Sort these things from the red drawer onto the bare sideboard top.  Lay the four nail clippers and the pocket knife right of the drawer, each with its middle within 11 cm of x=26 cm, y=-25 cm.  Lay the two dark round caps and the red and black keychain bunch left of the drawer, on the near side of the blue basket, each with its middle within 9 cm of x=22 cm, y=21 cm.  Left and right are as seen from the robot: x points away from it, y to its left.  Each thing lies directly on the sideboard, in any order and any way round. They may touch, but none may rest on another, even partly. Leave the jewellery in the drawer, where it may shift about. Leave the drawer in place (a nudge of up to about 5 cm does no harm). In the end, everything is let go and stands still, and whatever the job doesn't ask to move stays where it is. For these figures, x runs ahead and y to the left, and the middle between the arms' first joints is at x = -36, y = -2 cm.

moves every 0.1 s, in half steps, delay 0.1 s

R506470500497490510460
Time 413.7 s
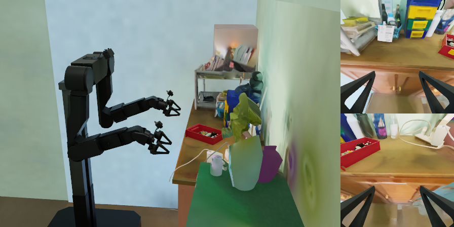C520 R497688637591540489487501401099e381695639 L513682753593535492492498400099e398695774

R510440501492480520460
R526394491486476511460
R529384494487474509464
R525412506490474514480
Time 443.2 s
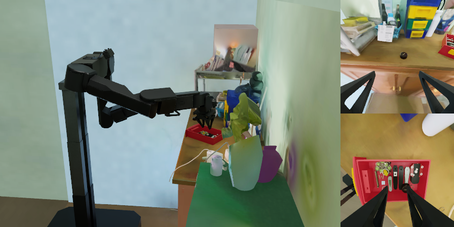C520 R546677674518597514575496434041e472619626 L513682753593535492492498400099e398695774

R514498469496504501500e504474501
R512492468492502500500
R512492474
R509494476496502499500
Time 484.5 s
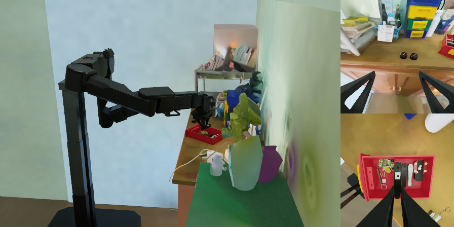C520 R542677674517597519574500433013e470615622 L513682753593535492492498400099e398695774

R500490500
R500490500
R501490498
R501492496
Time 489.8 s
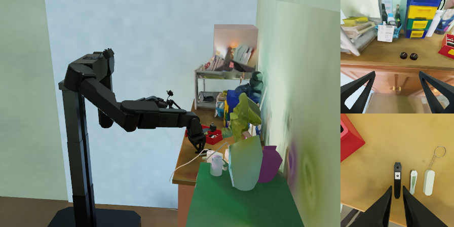C520 R534690631525597508527501404023e453622596 L513682753593535492492498400099e398695774

R516398532502482494500
R531400549503476490500
R527444569503474497500
R529474584502474499500
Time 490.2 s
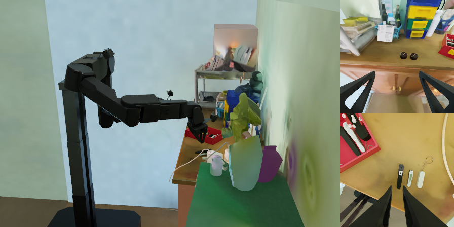C520 R535678636524597509538499408023e455616597 L513682753593535492492498400099e398695774

R533484577501478498500
R533484564501480498500
R535480558501480498500
R538480561499480496500
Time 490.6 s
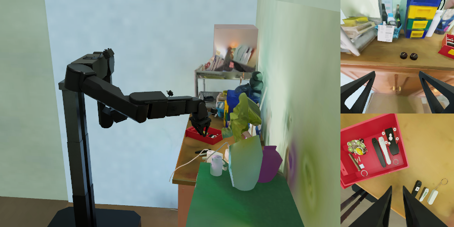C520 R539678653520597514555501416023e462616607 L513682753593535492492498400099e398695774

R527480535499490496500
R526482533499488498500
R527484535499484498500
R534482539497488495500
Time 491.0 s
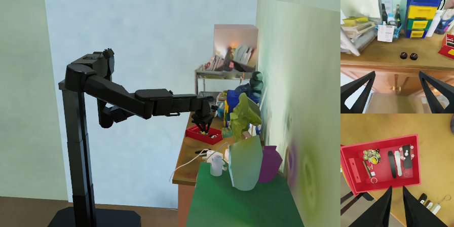C520 R543678663518597517565501424023e468615616 L513682753593535492492498400099e398695774

R527480543499486496500
R521492521499492498500
R519502499499498498500
R512506493
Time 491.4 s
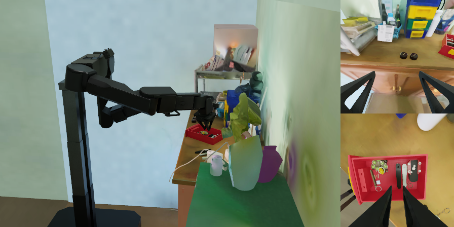C520 R546678671518597519572500430023e471615624 L513682753593535492492498400099e398695774

R509506497499498498500
R507506504
R505508506498496499500
R503510505
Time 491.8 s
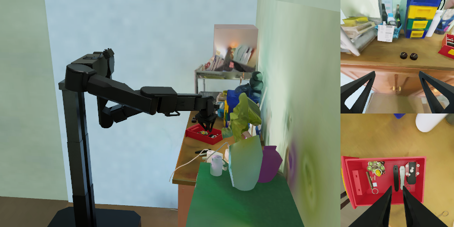C520 R548680671519596519573499431023e472615626 L513682753593535492492498400099e398695774

R504512501
R502510499500498500500
R501506498
hold
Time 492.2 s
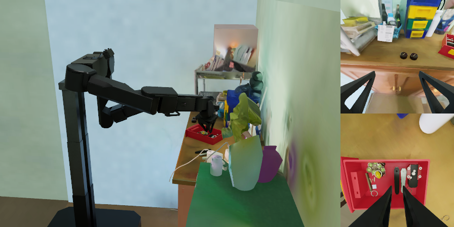C520 R548682672519596519575499433023e473615628 L513682753593535492492498400099e398695774

hold
hold
hold
R500512500500500500477
R499522502499498498477
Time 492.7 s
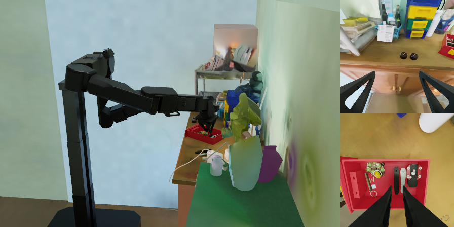C520 R548682672519596519574499433023e473615628 L513682753593535492492498400099e398695774

R499526502498498499490
R497524503
R502516501
R500516500
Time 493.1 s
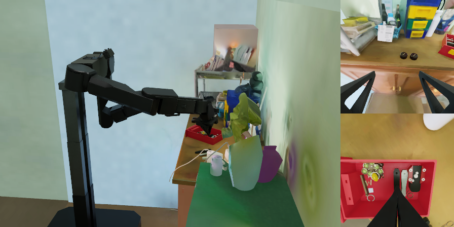C520 R549686672519596518575497434000e473617630 L513682753593535492492498400099e398695774

R499516498
R498518499
R500512500
R498508499
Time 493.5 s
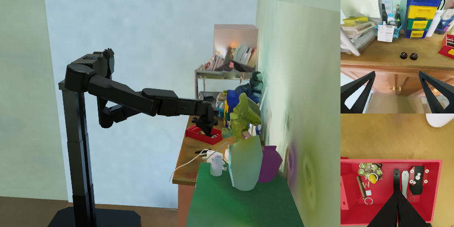C520 R549688672520596518575497434000e473618631 L513682753593535492492498400099e398695774

R499506498
R496508499
R497508497
R496508499
R496506499
R496506499
R496506499
R496506499
R496506499
R496506499
R498506499
R498506499
R493506502
R486508504
R481508509
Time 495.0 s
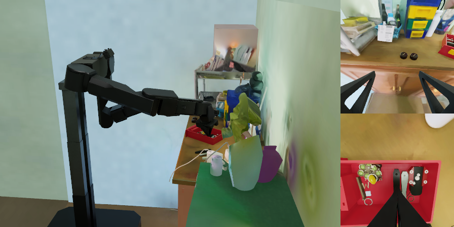C520 R549688672520596518574497433000e473618631 L513682753593535492492498400099e398695774

R476508511
R475510513
R475510513
R480496511
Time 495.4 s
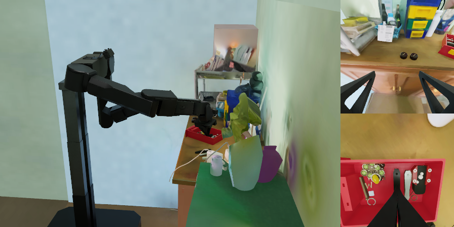C520 R547688673521596518574496433000e472619628 L513682753593535492492498400099e398695774

R483482509
R492468512505500504500
R500456515507502504500
R509456513508502500500
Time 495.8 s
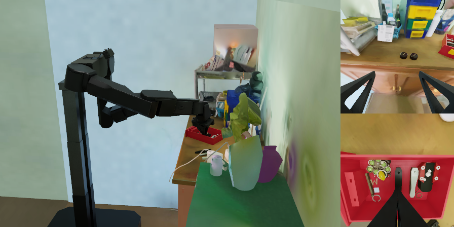C520 R544688674517597516575498434000e472619627 L513682753593535492492498400099e398695774

R515458513507500496500
R514462508506500495500
R515464507506500495500
R515464507506500495500
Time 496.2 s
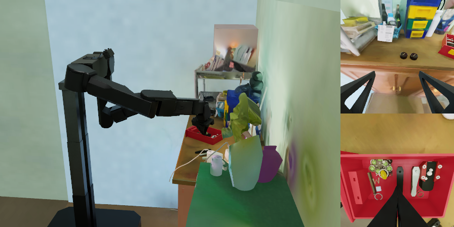C520 R543688674515597517575500433000e472619627 L513682753593535492492498400099e398695774

R515462507506502495500
R513468504
R510476503
R504488501
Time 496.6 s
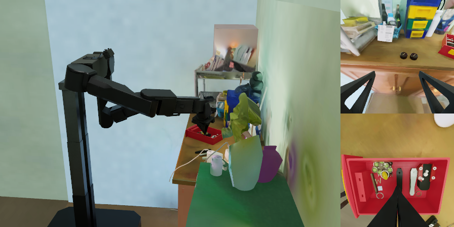C520 R544685675517597519574500433000e472618627 L513682753593535492492498400099e398695774

hold
hold
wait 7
R499510498500500500528
R499520496500500500528
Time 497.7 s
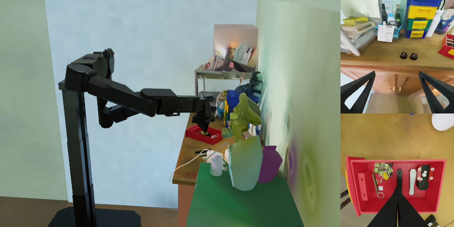C520 R544684676517597519575500433003e472617627 L513682753593535492492498400099e398695774

R497526495500500500521
R497530491
R495532490
R495534488
